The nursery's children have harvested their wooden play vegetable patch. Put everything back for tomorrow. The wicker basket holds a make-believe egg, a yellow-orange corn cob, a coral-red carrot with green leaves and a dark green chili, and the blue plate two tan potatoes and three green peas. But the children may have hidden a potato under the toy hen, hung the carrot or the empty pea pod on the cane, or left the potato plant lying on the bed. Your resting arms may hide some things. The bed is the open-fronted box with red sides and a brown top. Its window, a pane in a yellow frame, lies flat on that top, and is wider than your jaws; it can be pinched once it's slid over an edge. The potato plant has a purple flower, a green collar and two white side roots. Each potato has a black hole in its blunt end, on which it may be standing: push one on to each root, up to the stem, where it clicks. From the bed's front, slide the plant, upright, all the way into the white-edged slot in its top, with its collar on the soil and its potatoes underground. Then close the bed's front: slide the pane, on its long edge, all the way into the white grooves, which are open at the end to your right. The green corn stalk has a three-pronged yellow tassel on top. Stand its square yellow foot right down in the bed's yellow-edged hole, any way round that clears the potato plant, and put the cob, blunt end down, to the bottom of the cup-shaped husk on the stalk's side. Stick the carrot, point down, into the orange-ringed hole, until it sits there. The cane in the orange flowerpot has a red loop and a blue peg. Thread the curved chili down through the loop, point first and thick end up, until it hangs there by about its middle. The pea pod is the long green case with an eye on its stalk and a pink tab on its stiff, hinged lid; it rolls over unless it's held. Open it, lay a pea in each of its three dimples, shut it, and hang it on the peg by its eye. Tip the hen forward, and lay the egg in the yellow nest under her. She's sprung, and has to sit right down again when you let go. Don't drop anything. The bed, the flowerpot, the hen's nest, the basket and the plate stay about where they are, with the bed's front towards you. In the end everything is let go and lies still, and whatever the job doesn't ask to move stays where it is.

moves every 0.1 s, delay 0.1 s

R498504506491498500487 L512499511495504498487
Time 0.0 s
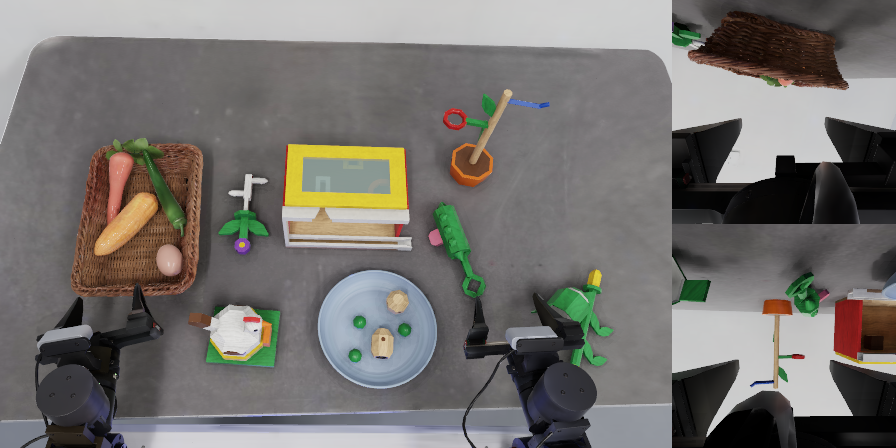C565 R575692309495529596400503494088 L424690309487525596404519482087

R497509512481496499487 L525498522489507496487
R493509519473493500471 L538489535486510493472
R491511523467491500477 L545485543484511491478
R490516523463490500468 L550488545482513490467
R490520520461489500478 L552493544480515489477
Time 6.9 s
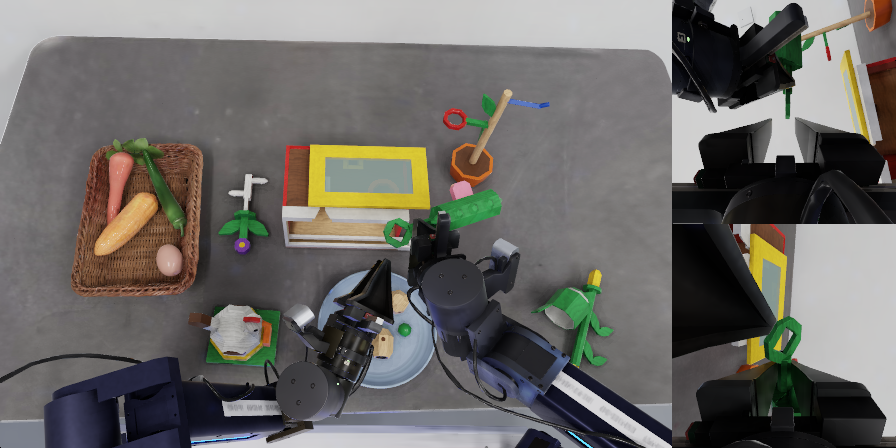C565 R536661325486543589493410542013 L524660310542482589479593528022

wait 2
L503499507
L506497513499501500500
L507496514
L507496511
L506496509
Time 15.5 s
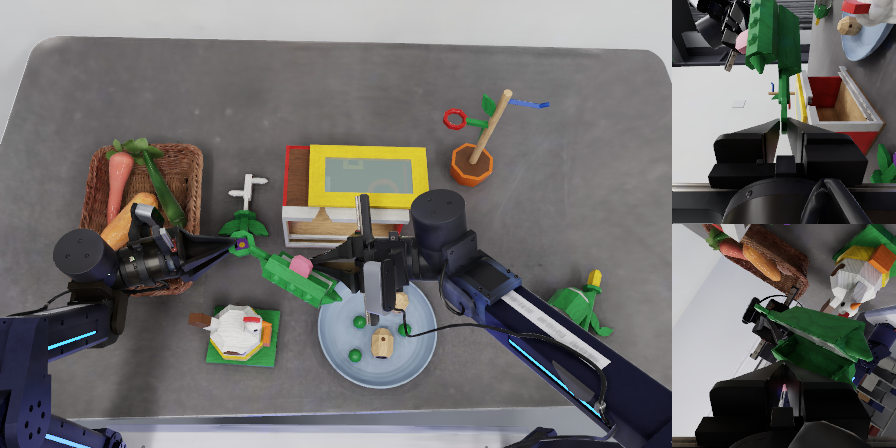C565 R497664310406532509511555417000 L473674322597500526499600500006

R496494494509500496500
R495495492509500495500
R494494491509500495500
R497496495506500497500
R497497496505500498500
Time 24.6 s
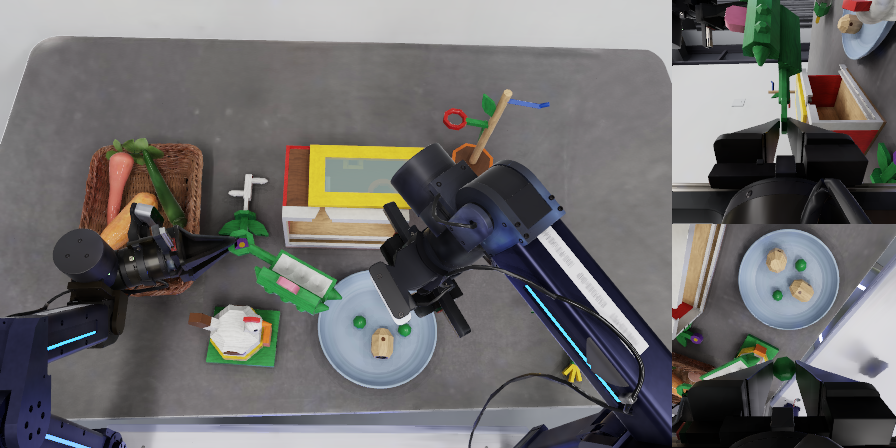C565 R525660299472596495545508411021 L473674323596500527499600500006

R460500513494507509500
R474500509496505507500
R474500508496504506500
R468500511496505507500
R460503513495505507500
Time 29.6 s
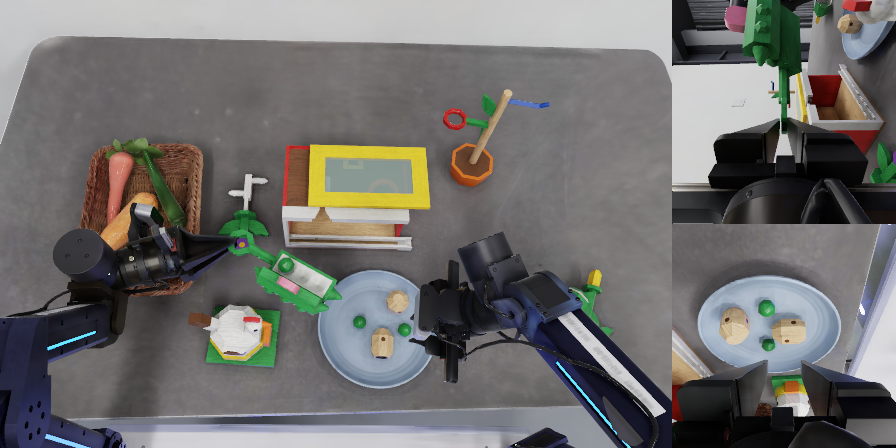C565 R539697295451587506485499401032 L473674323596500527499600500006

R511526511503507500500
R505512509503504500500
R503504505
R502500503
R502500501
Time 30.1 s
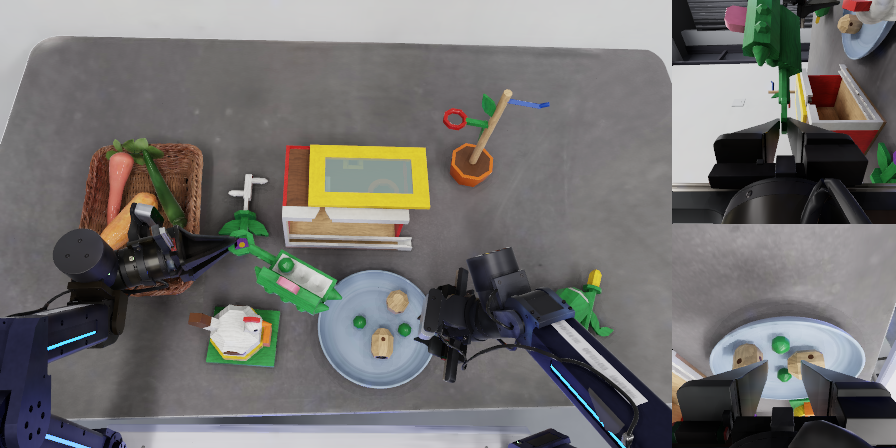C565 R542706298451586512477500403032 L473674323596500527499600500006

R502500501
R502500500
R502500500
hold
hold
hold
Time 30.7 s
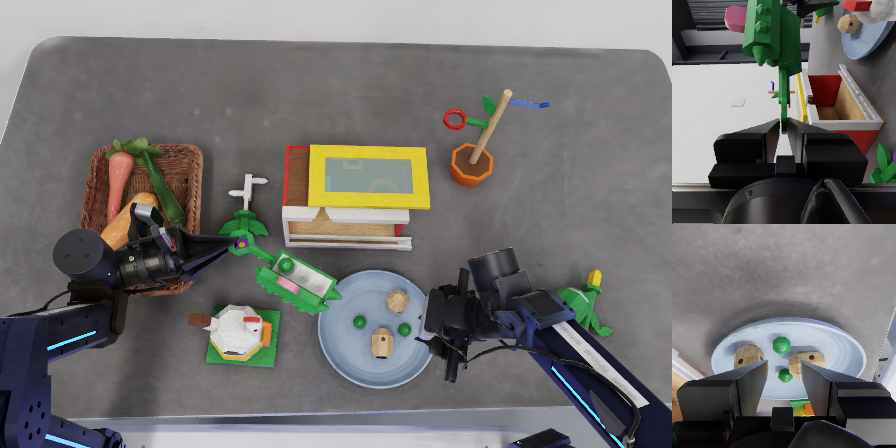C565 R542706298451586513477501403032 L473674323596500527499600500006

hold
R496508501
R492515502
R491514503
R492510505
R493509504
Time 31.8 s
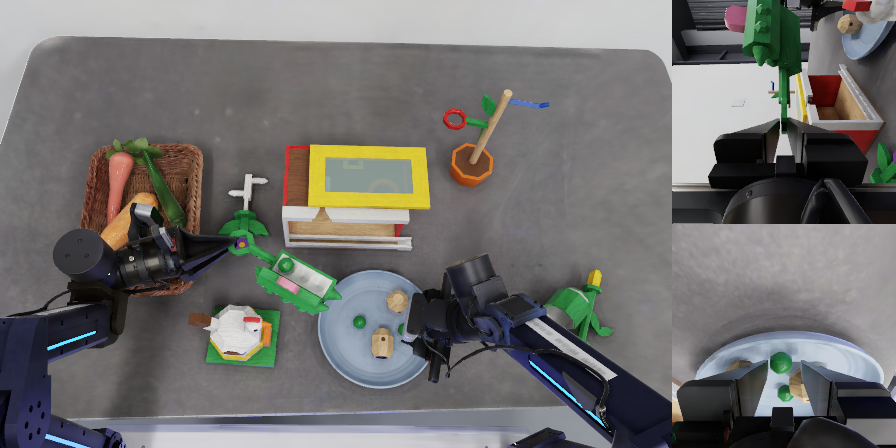C565 R538714299452587512476501403032 L473674323596500527499600500006

R496505502
R497503501501500500495
R498501501501499500495
R499500501501499500490
R499500500500499500490
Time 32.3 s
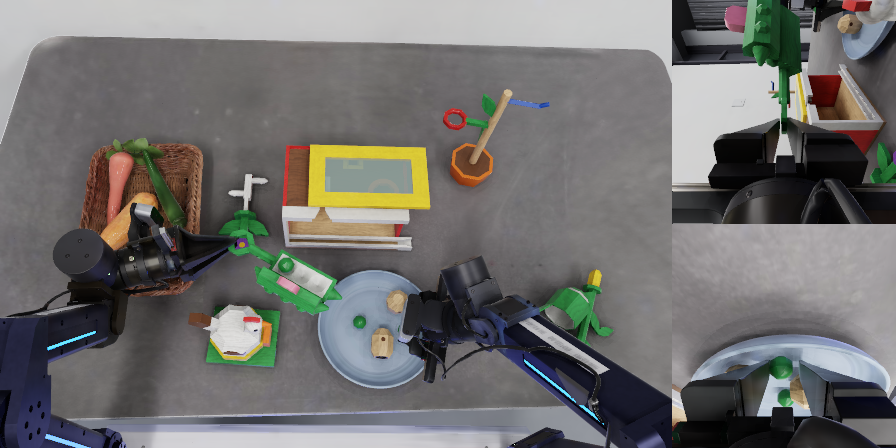C565 R537716300452587512476501403026 L473674323596500527499600500006

R499499500500500500490
R499499501500500500490
R499500500500499500495
R500500500500500500495
R500500500500500500495
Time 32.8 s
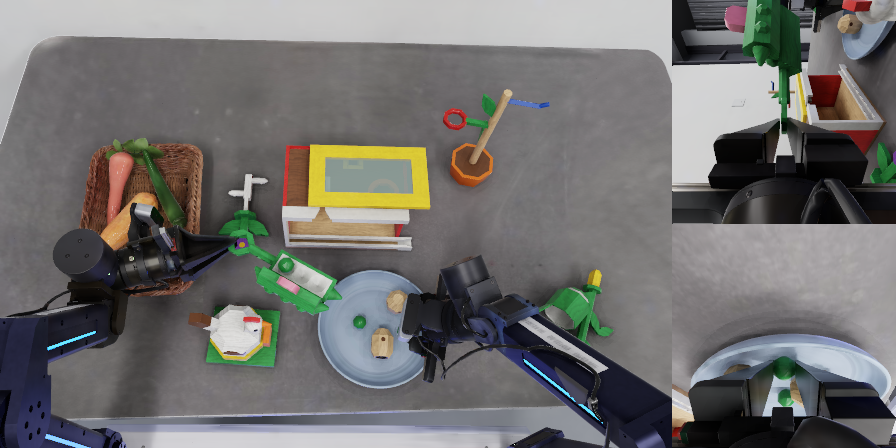C565 R537716300452587512476501403020 L473674323596500527499600500006

R500500500500500500505
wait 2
R500483496500499500500
R501466493500498500500
R498453488500494500500
R496450482498490500500
R485451485498487500500
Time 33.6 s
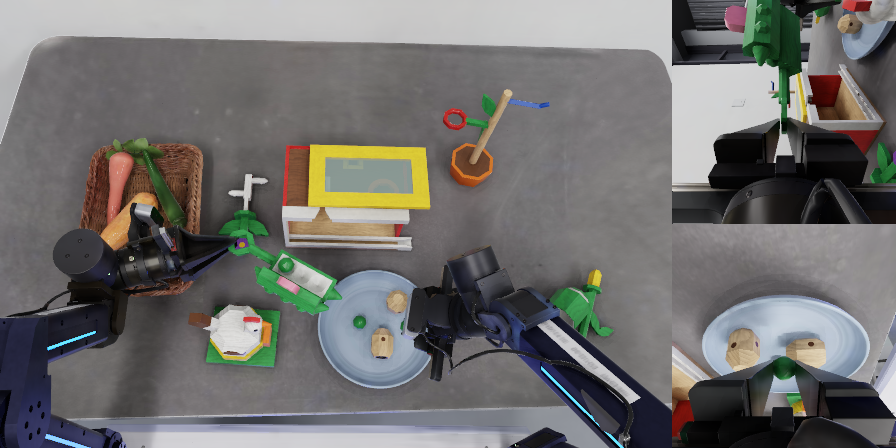C565 R536702298451586512481503402020 L473674323596500527499600500006

R475452490498486500500
R467455497498486500500
R465457501498487500500
R463460503498487500500
R462460504498486500500
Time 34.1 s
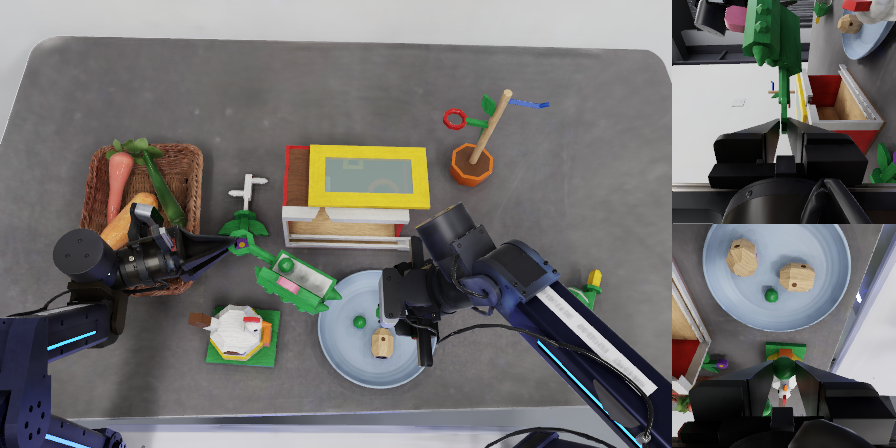C565 R522679298450587501503503400020 L473674323596500527499600500006

R459465508498486501500
R457470511498487501500
R462483513498490500500
R470492511498493500500
R478498509498495500500
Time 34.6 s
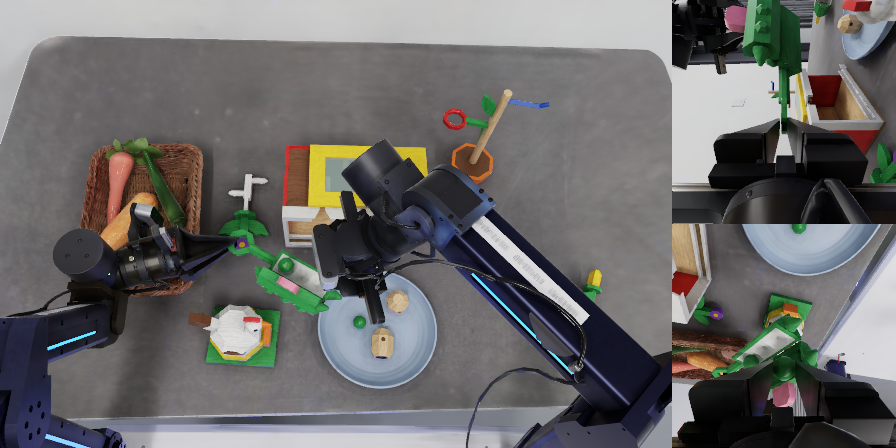C565 R503665305451587492521503402020 L473674323596500527499600500006

R482498507498496500500
R489498503498498500500
R494505500
R495509500498499501500
R494510502
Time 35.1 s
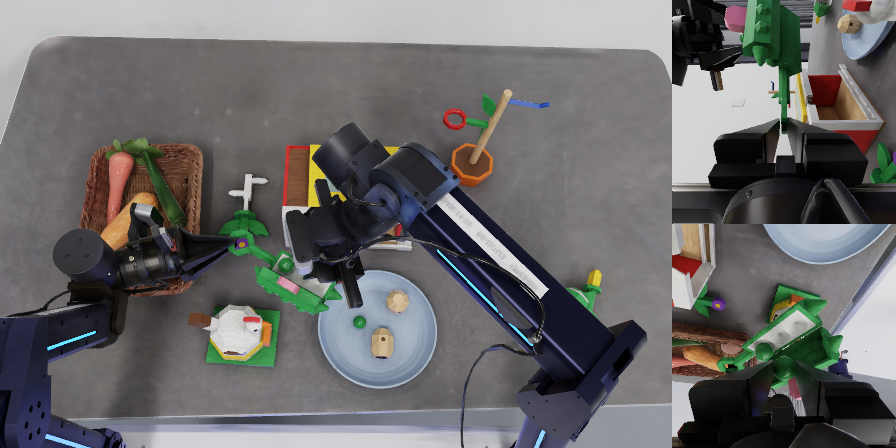C565 R497665308452587489525502403020 L473674323596500527499600500006

R493509502
R495505501
R496505500
R497507499
R497509499
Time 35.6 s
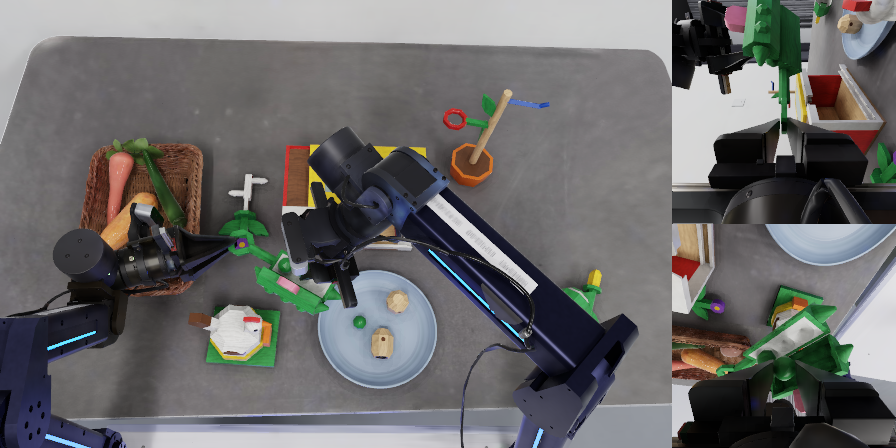C565 R496669309452587489525502403020 L473674323596500527499600500006

R497506499
R498502499
R498500499
R498499499
R498499499
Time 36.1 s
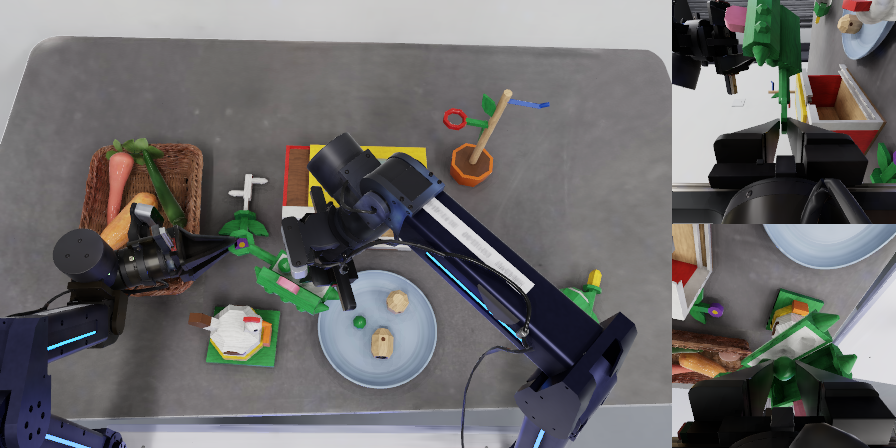C565 R496671309452587489525502403020 L473674323596500527499600500006

R498499499
R498499499
hold
hold
hold
hold
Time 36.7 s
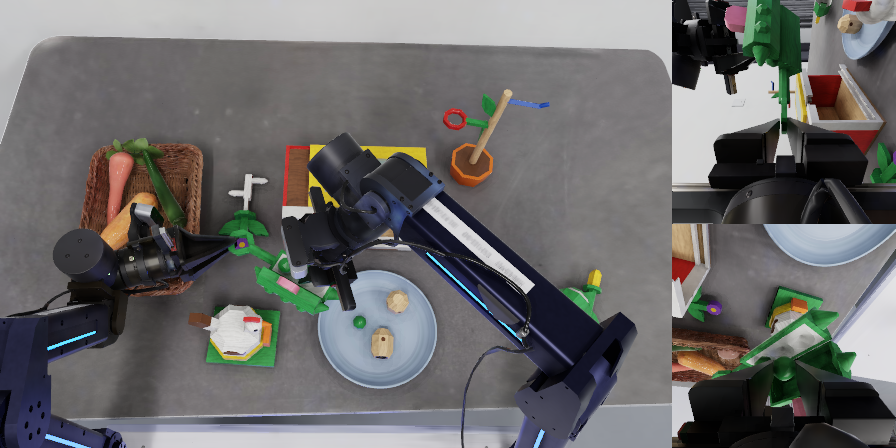C565 R495671308451586488526501403020 L473674323596500527499600500006

hold
R500501500500499500514
R500501500500499500508
R504493501
R509486502
R520488495500505500500
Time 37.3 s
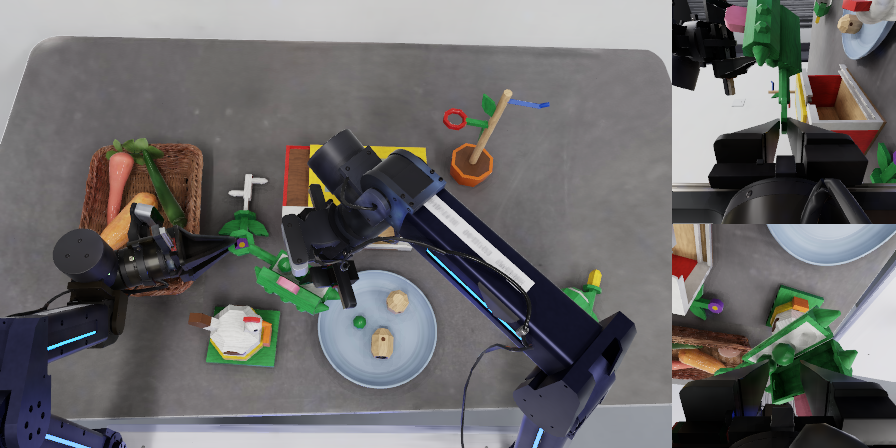C565 R496669309450586488526502404029 L473674323596500527499600500006

R530494487500510501500
R538507480501520504500
R542520477502528505500
R539532481502534506500
R536538487503537507500
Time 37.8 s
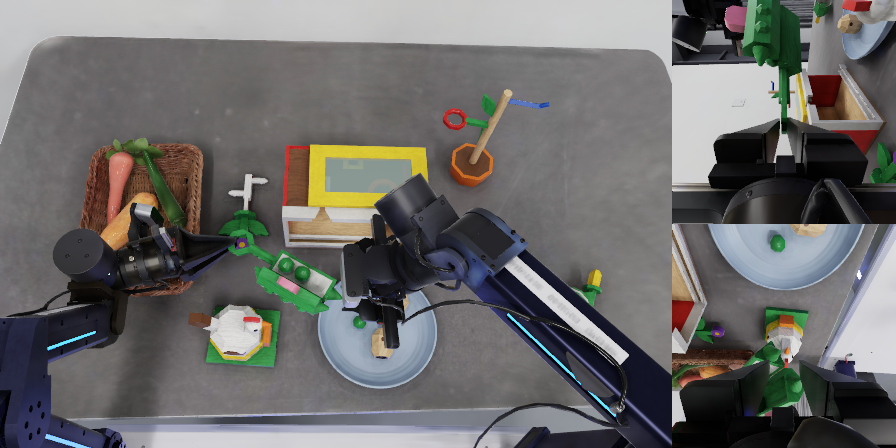C565 R512673299446584501501502400029 L473674323596500527499600500006

R527546497504539508504
R520550503504540508500
R510551511504538508500
R504548517504535509500
R499534518505527508500
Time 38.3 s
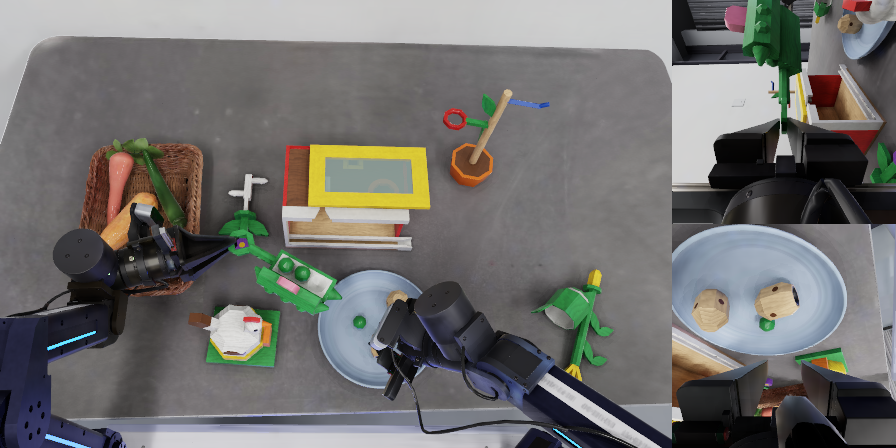C565 R524699295449579533448502415032 L473674323596500527499600500006

R498521517505520506500
R497505513504511504500
R499499508503506502500
R500496505503503501500
R501497504503502501500
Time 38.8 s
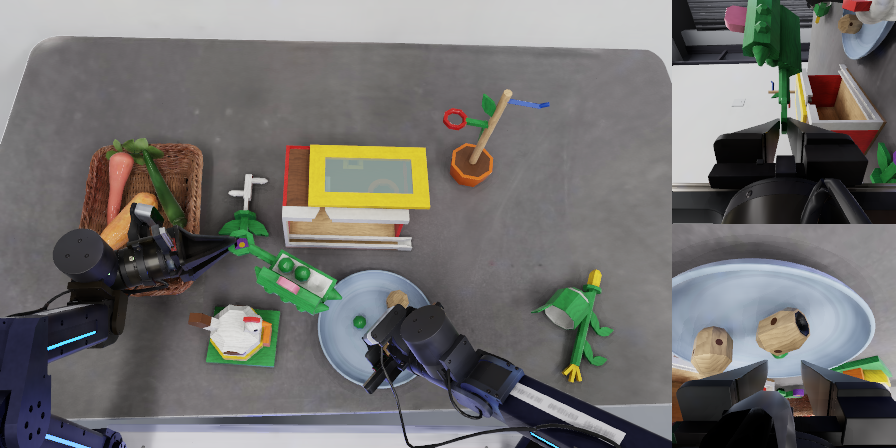C565 R523708298452576545432500427032 L473674323596500527499600500006

R502498504502502500500
R502498504502502500500
R501498503
R500498502
hold
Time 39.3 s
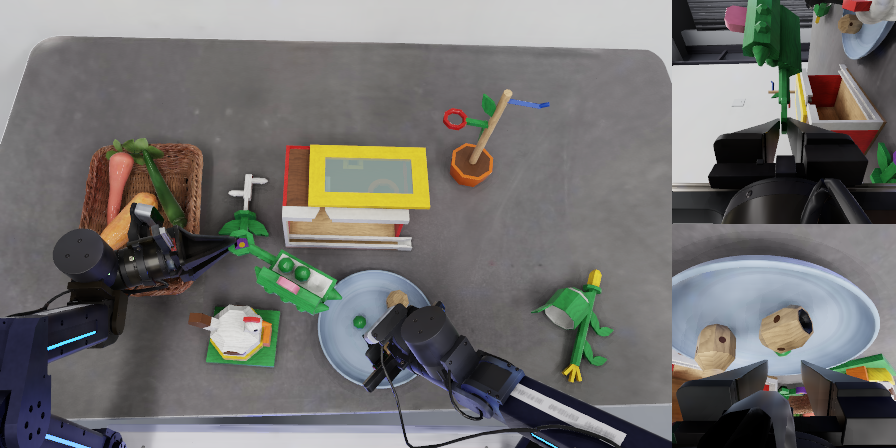C565 R524707299453575547430501428032 L473674323596500527499600500006

hold
hold
R496507504
R493512508
R492512508
R493509508
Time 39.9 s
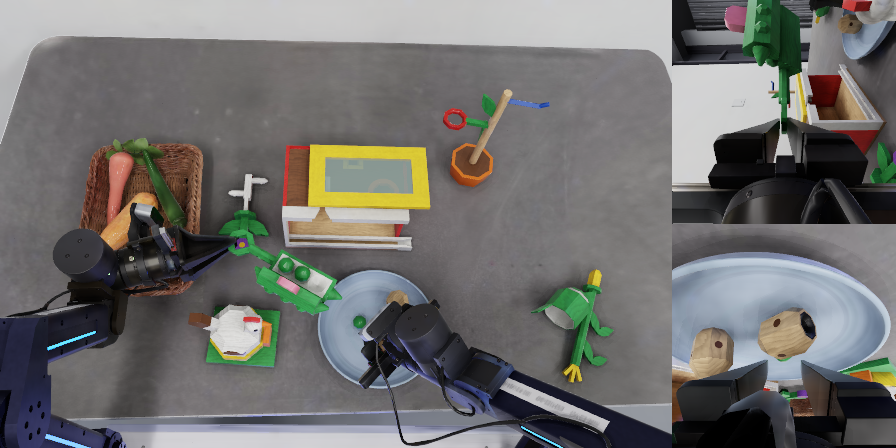C565 R522710301453575547430501429032 L473674323596500527499600500006

R494507507
R495506506
R495505505
R496504504
R497504504
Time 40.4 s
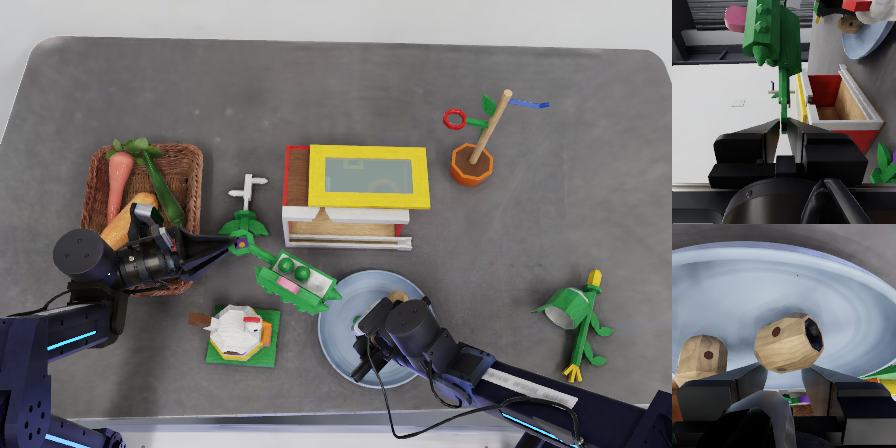C565 R520714303454575547430501429032 L473674323596500527499600500006

R497505504
R497504504
R498502502500500500495
R499501500500500500495
R500501500500499500490
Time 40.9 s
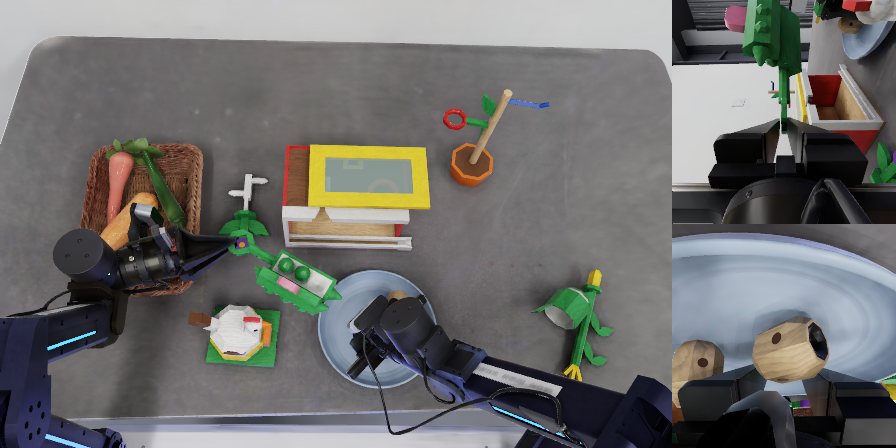C565 R518715305454575547430501429030 L473674323596500527499600500006

R500501500500499500490
R500501500500499500490
R500501499500499500490
R500502498500499500495
R500501498499500500495
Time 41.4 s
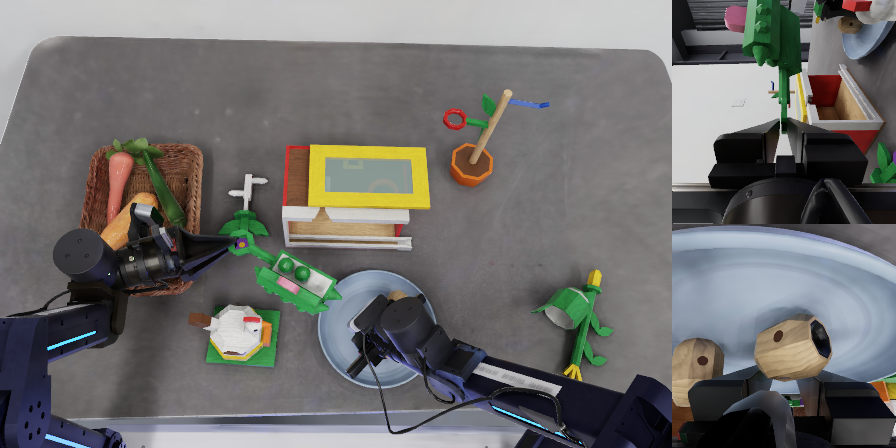C565 R518715305453574548430502429021 L473674323596500527499600500006

R500501498499500499495
R500502498499500499505
R501501499
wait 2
R502484503500497499500
R504467507500494498500
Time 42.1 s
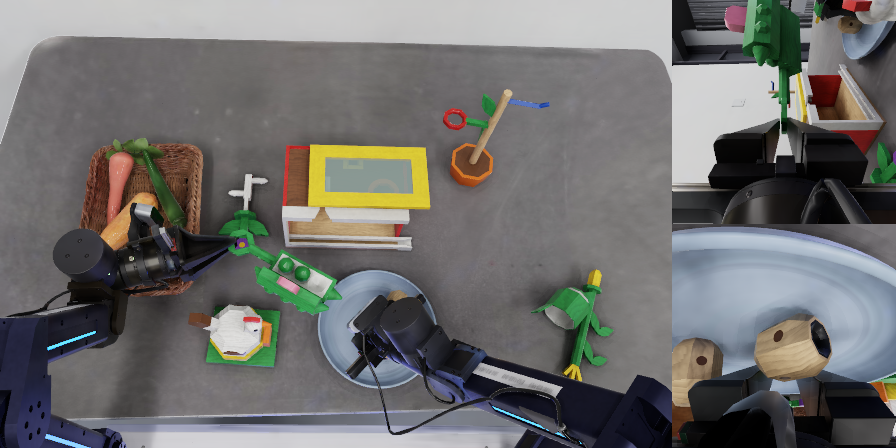C565 R519715305453575547430501428021 L473674323596500527499600500006

R505455516500488498500
R508456520499482496500
R507459517499478495500
R504461513499476494500
R499463508499475495500
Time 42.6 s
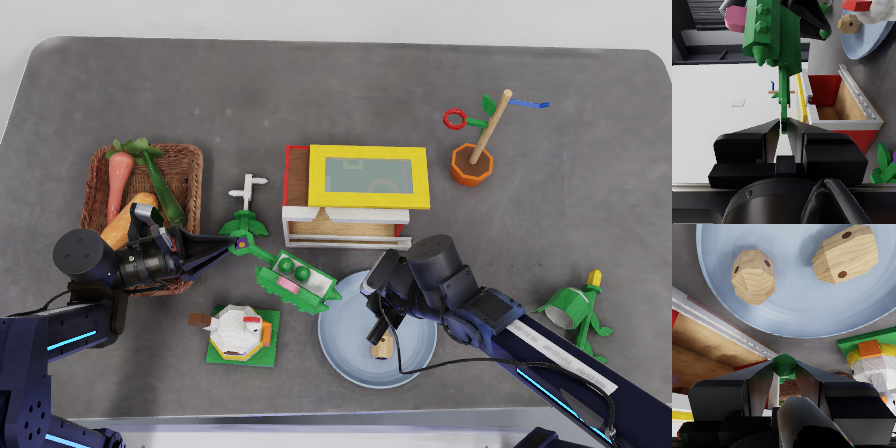C565 R521694314448577536447503416021 L473674323596500527499600500006

R496465505499476495500
R492467500499476495500
R489469497499476495500
R485471492499476496500
R482473488498477496500
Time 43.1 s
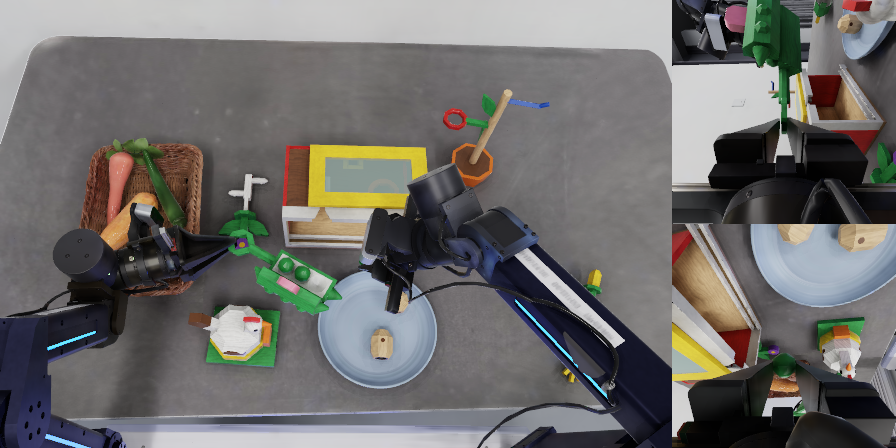C565 R517678317445582515480505402021 L473674323596500527499600500006

R478475483498477496500
R475477480498477496500
R475483478498480497500
R479488480498484498500
R483491484498488498500
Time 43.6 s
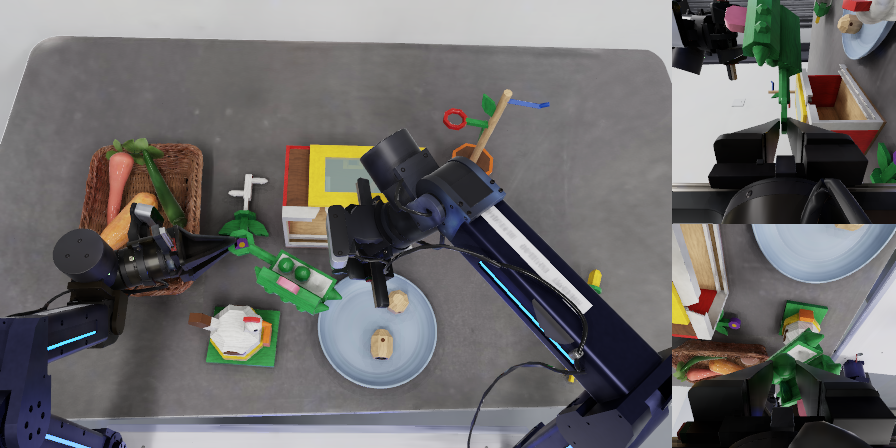C565 R506667310448586496514503401021 L473674323596500527499600500006

R488494489499491499500
R492502491499494500500
R494506494499496500500
R494507496499496500500
R495505498500497501500
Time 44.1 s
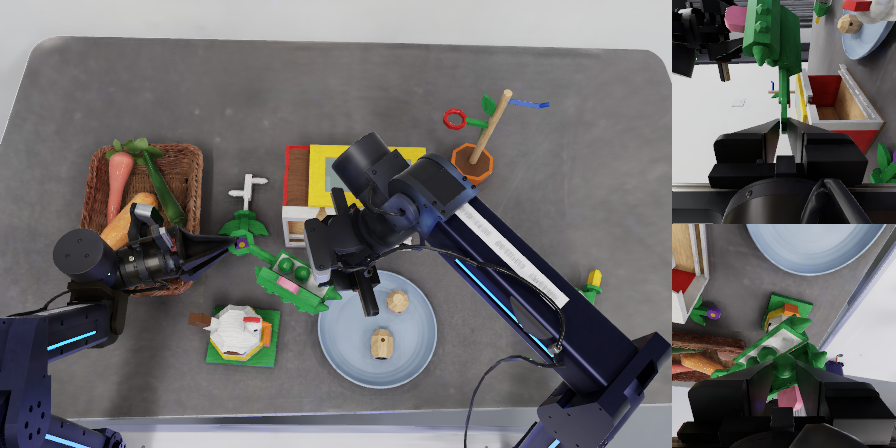C565 R502667306452587489524501403021 L473674323596500527499600500006

R496506499
R497506500
R497505500
R498505500
R498502500
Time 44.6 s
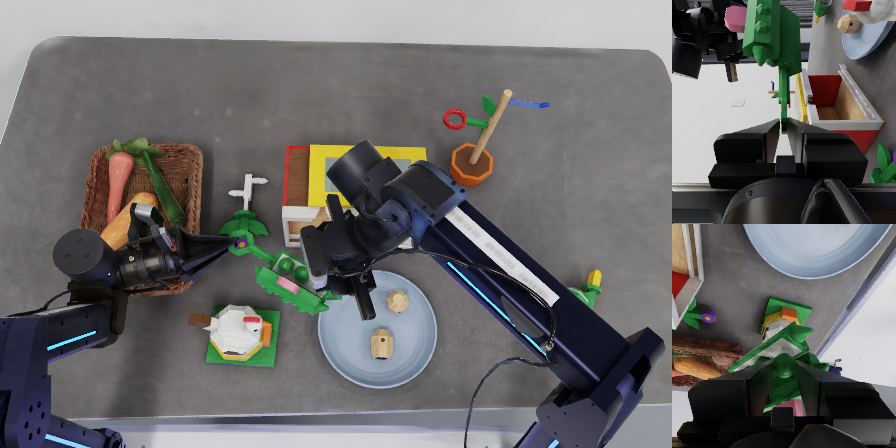C565 R501671305452587488526501403021 L473674323596500527499600500006

R498499500
R498497500
R498498500
R498498500
R498498500
R498498500
R499498500
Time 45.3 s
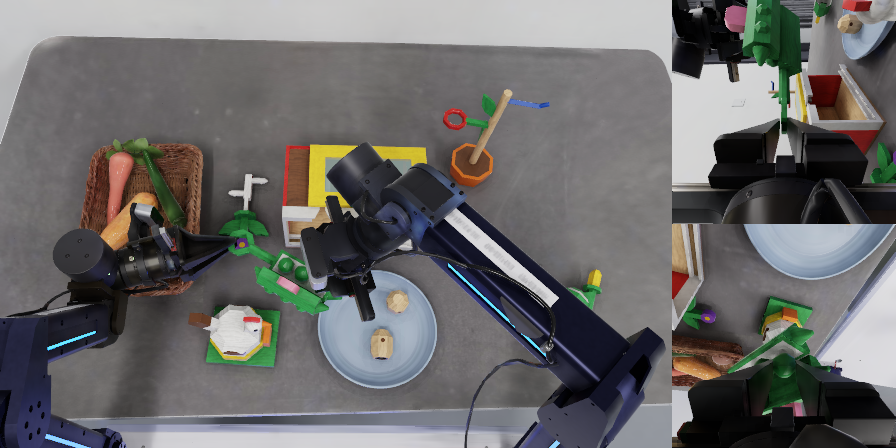C565 R501671305452587488526501404021 L473674323596500527499600500006

hold
hold
hold
R500500500500500500514
R500500500500500500508
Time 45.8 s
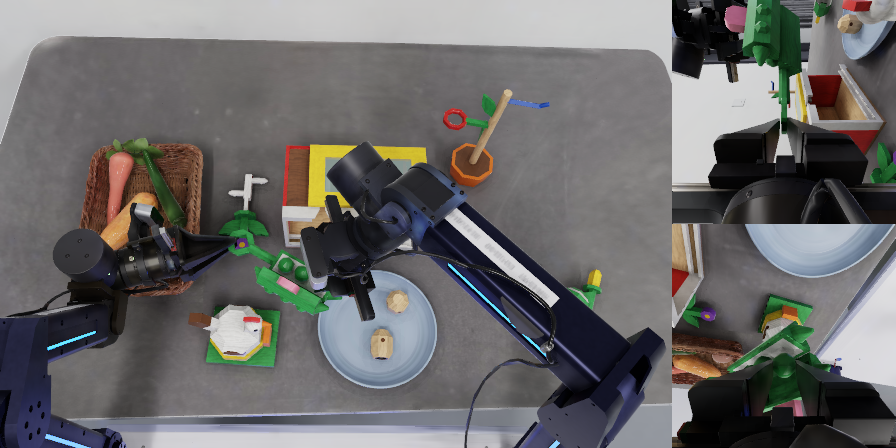C565 R501671305451586488527501404025 L473674323596500527499600500006

R504492501
R509485502
R505474496508501495493
R499468489515502490495
R488470483525504483490
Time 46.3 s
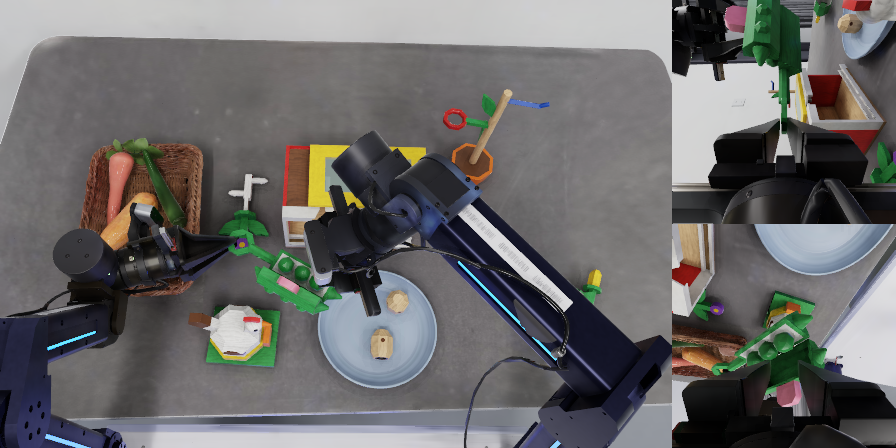C565 R501663305453588494527508404025 L473674323596500527499600500006

R484479482530507479490
R482494482532509478490
R484504486533510479492
R489509492527509484494
R492509497520507489495
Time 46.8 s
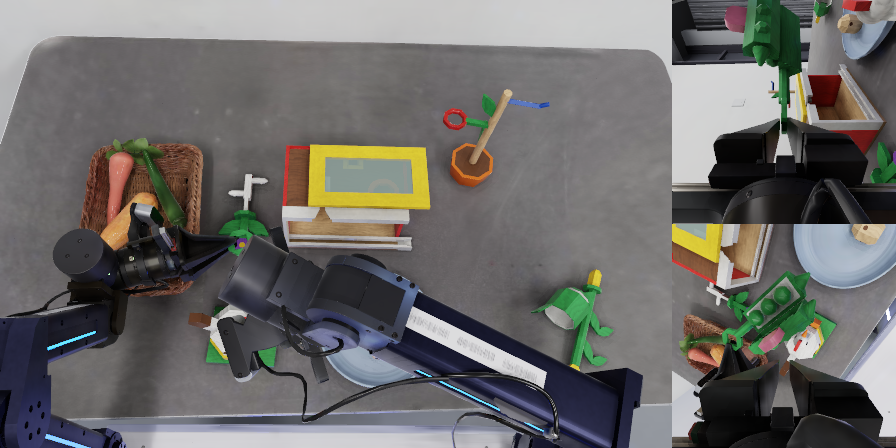C565 R491657294480590538532542415009 L473674323596500527499600500006

R498504503511505494495
R501501504506504497500
R503499503503503499500
R502499503503502500500
R501499502
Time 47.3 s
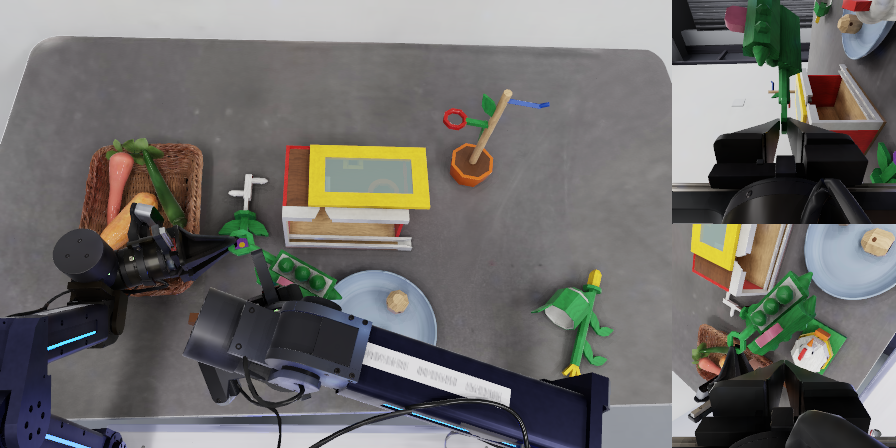C565 R490659294488586549532550419000 L473674323596500527499600500006

R501499502
hold
hold
hold
hold
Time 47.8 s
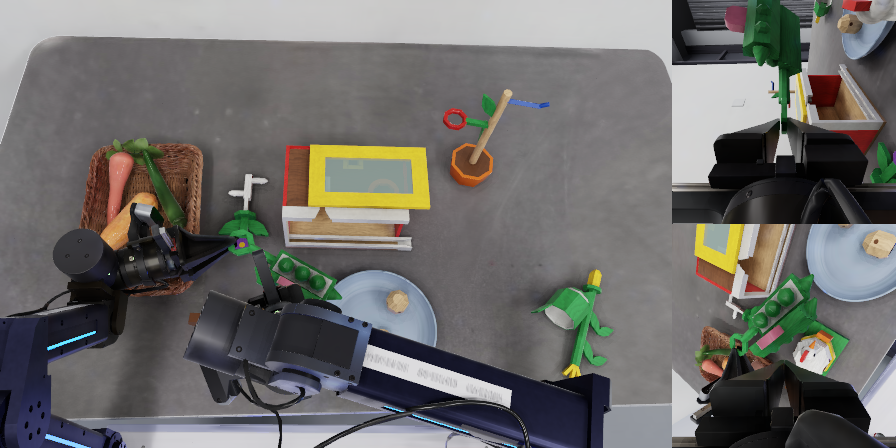C565 R490659294489585551531552420000 L473674323596500527499600500006

hold
R499505503
R498510506
R497513509
R497513509
R501504511494499503500
